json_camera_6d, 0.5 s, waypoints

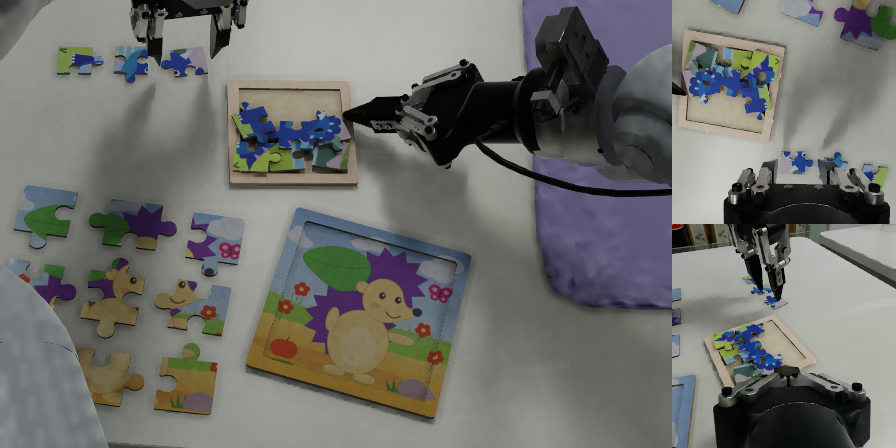R 13 -93 1048, -81 -4 59, 41 -75 52, 0. L -129 -146 1046, -15 37 92, -96 16 -22, 45. Camera 851, 11 -52 -85
{"right": {"position": [0.013, -0.093, 1.048], "rotation": [-0.423, -0.660, -0.621, 0.411, -0.751, 0.518], "gripper": 0.000}, "left": {"position": [-0.129, -0.146, 1.046], "rotation": [0.233, 0.913, -0.335, -0.961, 0.164, -0.222], "gripper": 0.045}}

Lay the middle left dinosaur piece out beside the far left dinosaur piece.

{"right": {"position": [0.015, -0.092, 1.050], "rotation": [-0.427, -0.662, -0.616, 0.412, -0.749, 0.519], "gripper": 0.000}, "left": {"position": [-0.088, -0.125, 1.020], "rotation": [0.344, 0.841, -0.416, -0.926, 0.232, -0.298], "gripper": 0.038}}
